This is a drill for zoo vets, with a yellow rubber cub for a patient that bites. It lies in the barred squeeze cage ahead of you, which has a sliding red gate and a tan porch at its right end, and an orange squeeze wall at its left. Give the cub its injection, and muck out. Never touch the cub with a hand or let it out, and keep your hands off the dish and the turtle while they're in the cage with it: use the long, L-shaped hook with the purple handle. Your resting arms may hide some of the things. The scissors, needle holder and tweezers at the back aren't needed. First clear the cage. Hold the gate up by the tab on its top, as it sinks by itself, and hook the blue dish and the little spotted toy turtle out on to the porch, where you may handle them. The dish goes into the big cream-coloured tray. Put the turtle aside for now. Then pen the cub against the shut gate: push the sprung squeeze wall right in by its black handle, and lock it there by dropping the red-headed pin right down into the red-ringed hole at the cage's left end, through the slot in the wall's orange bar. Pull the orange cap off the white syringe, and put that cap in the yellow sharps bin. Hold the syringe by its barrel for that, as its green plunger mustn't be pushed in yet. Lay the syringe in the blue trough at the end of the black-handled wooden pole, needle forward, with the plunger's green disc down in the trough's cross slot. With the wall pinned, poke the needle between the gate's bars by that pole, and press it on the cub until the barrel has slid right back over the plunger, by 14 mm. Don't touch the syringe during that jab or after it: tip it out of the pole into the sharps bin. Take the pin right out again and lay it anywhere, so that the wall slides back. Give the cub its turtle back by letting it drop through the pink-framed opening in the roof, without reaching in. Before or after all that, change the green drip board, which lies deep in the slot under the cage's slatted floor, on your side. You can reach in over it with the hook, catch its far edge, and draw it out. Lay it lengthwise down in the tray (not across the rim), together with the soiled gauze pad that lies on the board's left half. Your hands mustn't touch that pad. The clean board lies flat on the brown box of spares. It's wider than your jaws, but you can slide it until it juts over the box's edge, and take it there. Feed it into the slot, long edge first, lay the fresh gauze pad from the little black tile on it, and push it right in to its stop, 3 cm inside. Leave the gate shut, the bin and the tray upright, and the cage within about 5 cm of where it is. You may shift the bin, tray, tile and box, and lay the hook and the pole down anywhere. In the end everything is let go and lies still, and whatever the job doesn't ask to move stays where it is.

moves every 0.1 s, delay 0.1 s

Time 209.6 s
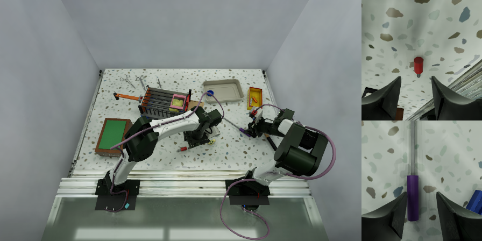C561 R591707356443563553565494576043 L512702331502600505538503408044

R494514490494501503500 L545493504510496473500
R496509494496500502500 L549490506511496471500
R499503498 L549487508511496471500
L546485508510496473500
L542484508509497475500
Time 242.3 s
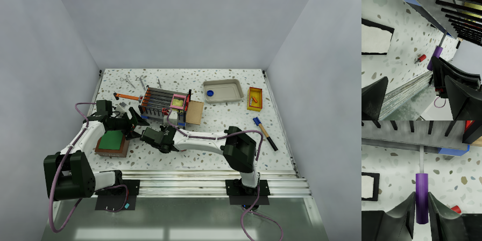C561 R490693343509563577600497491018 L455687343567565535557424531084

R501504505496498502490
R499502504497498503490
R498499502498499503490
R497496503499499504490
R497495503499499504490
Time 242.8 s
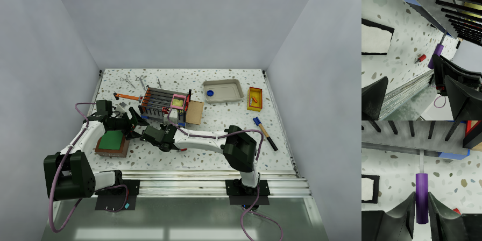C561 R490693344509563577600497492018 L455687343567565535557424531084

R497495503499499504490
R497495503499499504490
R497495503499499504490
R497496503499499504490
R497496503499499504490
R498496502499500503490
R500496502
R501496501
R501497501
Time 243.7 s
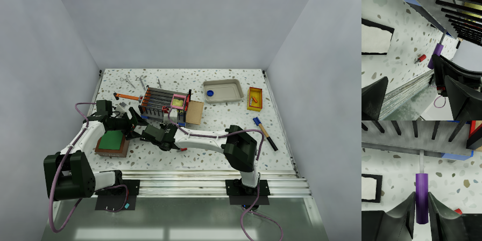C561 R489693344506565576600499493018 L455687343567565535557424531084

R501498501
R501498501
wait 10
R500502500501500508490
R499506498500499516490
R499508499501499522490
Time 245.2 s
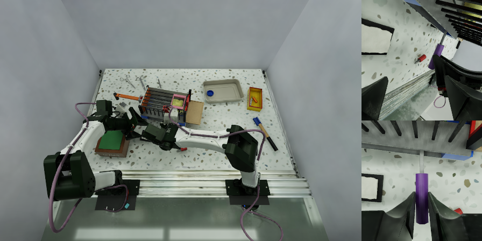C561 R489693344505565576600502492018 L455687343567565535557424531084

R496509499500500526490
R490509501499499521490
R489510501499499514490
R490510493499499507490
R492510484499499502490
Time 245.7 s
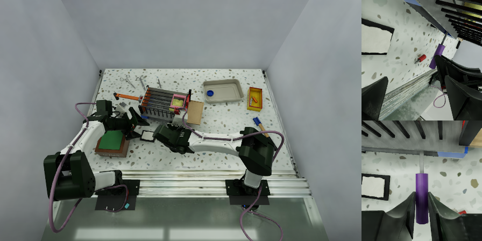C561 R491693344492562578597521493018 L455687343567565535557424531084

R489507479
R488504476499499502490
R486501473500499502490
R483499472500499503490
R485501472
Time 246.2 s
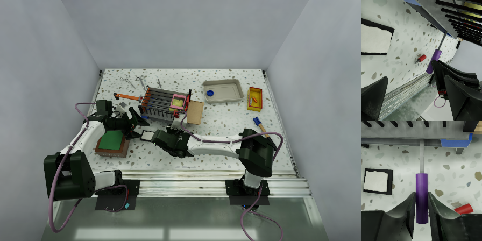C561 R489693338492562578597523492018 L455687343567565535557424531084

R485503471499499502490
R488507471498499500490
R489510471
R491511477
R491513481498499498490
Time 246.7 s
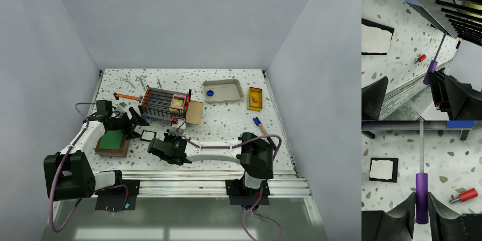C561 R487691333491560579597524492018 L455687343567565535557424531084

R491515481496498499490
R495514484495497493490
R499512486494497488490
R502511487494497485490
R503514489494497486490
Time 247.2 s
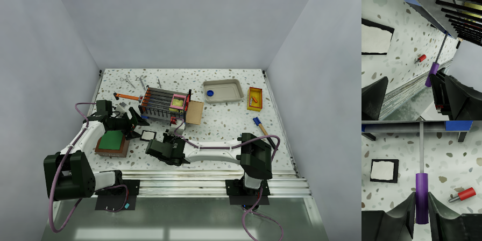C561 R487689332494560580597521491018 L455687343567565535557424531084

R508513492494498483490
R512510494494499479490
R510511495495499482490
R509512493496499486490
R508513493497499490490
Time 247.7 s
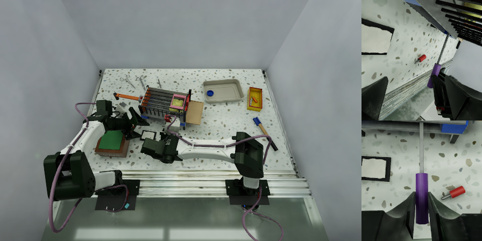C561 R487688332502563578599508491018 L455687343567565535557424531084

R507512493497499492490
R507512493497499492490
R507512493497499492490
R507512493497499492490
R507512494497499493490
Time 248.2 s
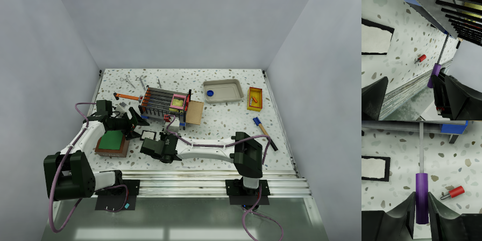C561 R488688332503563578599506491018 L455687343567565535557424531084

R506511495497499495490
R499509496
R496507496
R496506496
R496506496
R496506497
R496505497
R496505497
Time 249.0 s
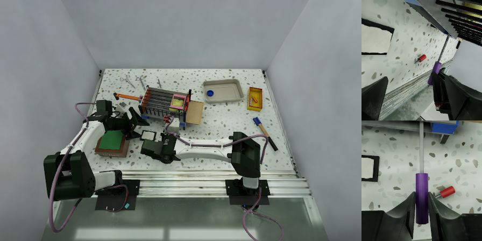C561 R491690332508563577600499491018 L455687343567565535557424531084

R497504497
R497503497
R499502498
hold
hold
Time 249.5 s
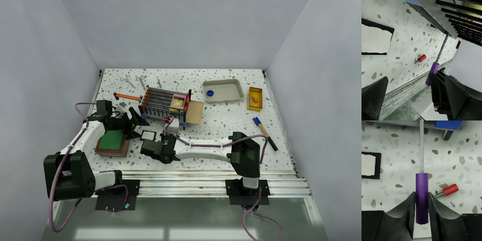C561 R490691331506565576600501492018 L455687343567565535557424531084

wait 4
R501499503
R502499506501500499490
R502499508
R502499511
R502499513502500500490
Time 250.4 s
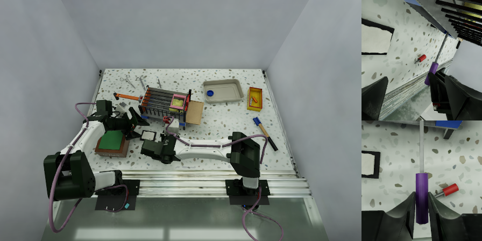C561 R490692331506565576600500492018 L455687343567565535557424531084

R501499514
R502499516
R502497517
R503496517
R503496517503501500490
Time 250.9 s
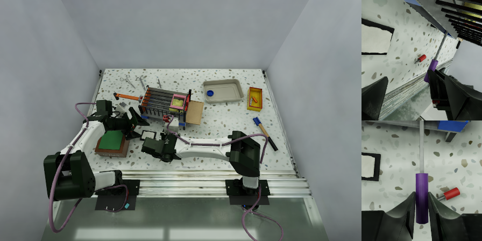C561 R489693333505565576600500493018 L455687343567565535557424531084

R504496517503501499490
R504496517503501499490
R504495518503501499490
R504496519504501500490
R504496518504501500490
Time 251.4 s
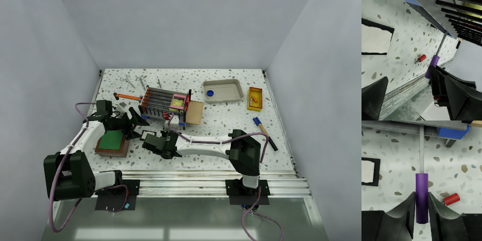C561 R490693336505565576600500494018 L455687343567565535557424531084

R504496518504501500490
R504494519504502500490
R504493517504502500490
R503493517504502500490
R503493517504502500490
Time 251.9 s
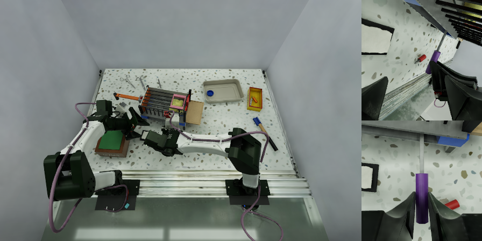C561 R490694339505565576600500494018 L455687343567565535557424531084

R503493518504502500490
R503493520504502500490
R503493517504502500490
R502493514504502500490
R501493512504502501490
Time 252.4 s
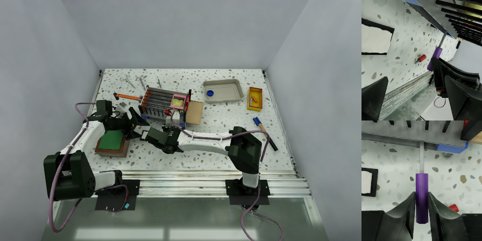C561 R491694341505565576600499494018 L455687343567565535557424531084

R501493511504502501490
R501493511504502501490
R502493511504502500490
R502493510504502500490
R502494508504502500490
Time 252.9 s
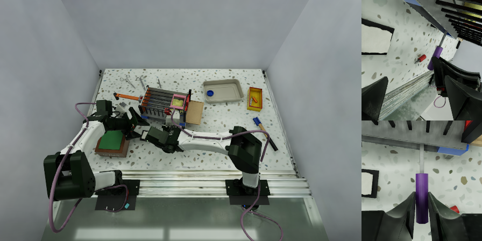C561 R491694343505565576600500494018 L455687343567565535557424531084

R501494506503502500490
R500494505503501500490
R500495504
R500496503
R499496502
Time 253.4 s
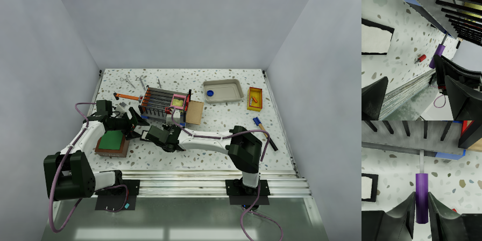C561 R491693344505563577600499493018 L455687343567565535557424531084

R499496502
R499497502
R499497502
R499497502
R499497502
R499497502
R499497502
R499497502
R499497502
R499497502
R499497502
R499497502
R496496498502500493490
R494495495503500486490
R495497494502500480490
R502501494502501476490
R509503493501501480490
